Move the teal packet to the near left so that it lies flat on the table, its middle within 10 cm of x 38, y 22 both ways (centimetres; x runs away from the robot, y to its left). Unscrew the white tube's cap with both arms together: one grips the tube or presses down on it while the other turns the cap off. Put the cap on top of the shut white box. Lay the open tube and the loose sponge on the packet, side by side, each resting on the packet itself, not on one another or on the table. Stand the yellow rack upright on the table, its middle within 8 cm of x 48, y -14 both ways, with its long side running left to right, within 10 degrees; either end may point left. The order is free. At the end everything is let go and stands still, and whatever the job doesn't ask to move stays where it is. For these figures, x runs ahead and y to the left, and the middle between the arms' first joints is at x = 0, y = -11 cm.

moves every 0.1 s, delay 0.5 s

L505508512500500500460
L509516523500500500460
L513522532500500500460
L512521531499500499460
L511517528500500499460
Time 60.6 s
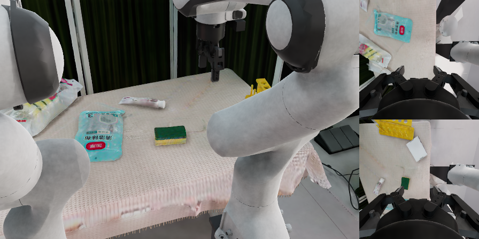C536 R522637497500600498532498405085e558553385 L401636460498600501530502404085e440552348

L511518528500500499460
L512520530500500500460
L512520530500499500464
L512519530500499500474
L512519529500500499483
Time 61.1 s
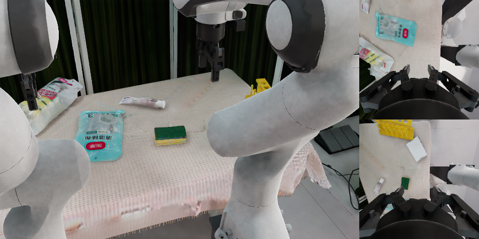C536 R522637497500600498532498405085e558553385 L406645471498600501529502404049e436547359

L512519528499500499492
L512519530
L511519529
L511519529
L511520529
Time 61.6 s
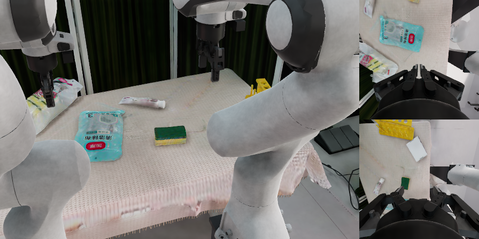C536 R522637497500600498532498405085e558553385 L411655486498600501530502404005e432544377

L511520530
L511520530
L511519529
L512519529
L512519529
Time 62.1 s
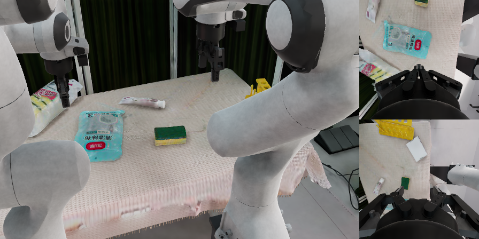C536 R522637497500600498532498405085e558553385 L418664500499600500530501404001e428545395

L511520529
L510520529
L511520529
L511519530500500499499
L507511518
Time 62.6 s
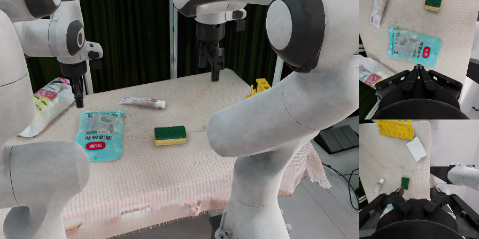C536 R522637497500600498532498405085e558553385 L424674514499600500530501404001e425550413

L505511515
L505510514
L507514518
L504510512
L501508505
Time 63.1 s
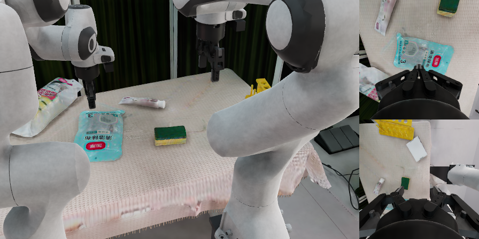C536 R522637497500600498532498405085e558553385 L429684528500600500529500404001e424558427

L500508502
L501512502
L501511503
L500508503
L500507503
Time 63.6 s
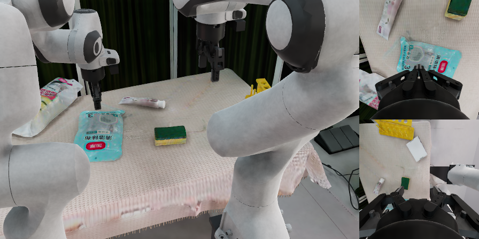C536 R522637497500600498532498405085e558553385 L432689534500600500529500404001e423564434

L500508503
L501508502
L501505502
L500502501
hold
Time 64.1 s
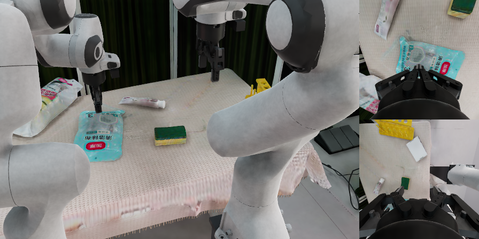C536 R522637497500600498532498405085e558553385 L432694535500600500529500404001e423566436

hold
hold
hold
L501512500
L502523500
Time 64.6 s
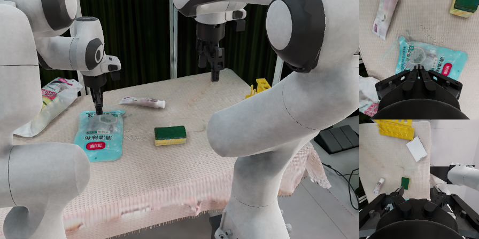C536 R522637497500600498532498405085e558553385 L432696535500600500529500404001e423567438

L502524501
L500515502
L499504502
L499506501
L498506494
L497504488
L493503475
L489503464
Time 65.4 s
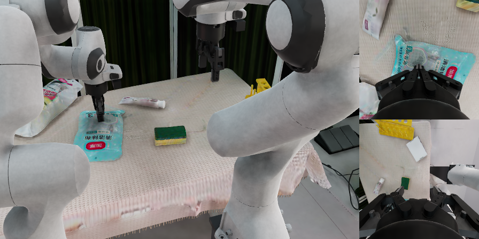C536 R522637497500600498532498405085e558553385 L433704535500600500529500404001e423570441

L488503460
L489503461
L490503463
L489503462
L487503463
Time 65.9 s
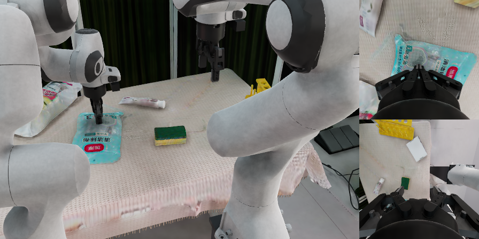C536 R522637497500600498532498405085e558553385 L431704530500600501530501405001e423568439

L485503463
L481503466
L478503468
L475503471
L473503473
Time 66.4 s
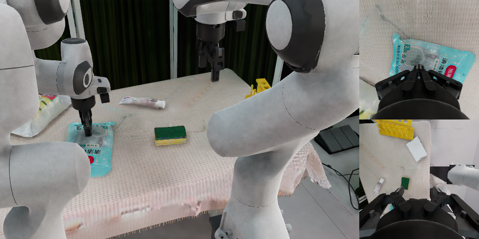C536 R522637497500600498532498405085e558553385 L425704513500600501530501404001e422561430

L471503475
L470503477
L471502477
L471502477
L470502476
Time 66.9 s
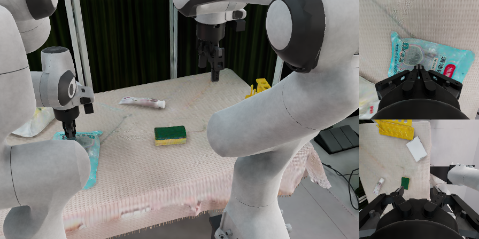C536 R522637497500600498532498405085e558553385 L414704499500600501530501404001e419556423

L470502477
L479502483
L487502488
L497490495
L498477496
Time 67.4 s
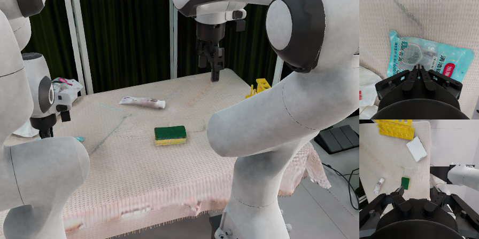C536 R522637497500600498532498405085e558553385 L399704489500600501530501404001e415554418

L500457497
L502446499
L502466498
L500491497
L500509498
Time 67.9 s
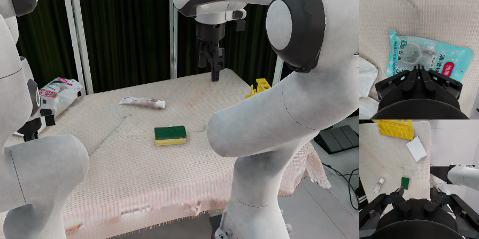C536 R522637497500600498532498405085e558553385 L391702483500600501530501404001e414552413

L500504500
L500498501
hold
hold
hold
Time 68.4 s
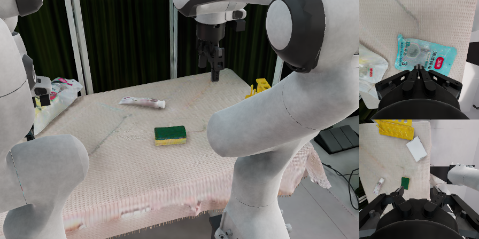C536 R522637497500600498532498405085e558553385 L391687483500600500530500405001e421547400

hold
L510501511499502499540
L520501522499504498540
L526501530499505497540
L524501528499504496540
L521501525499504497536
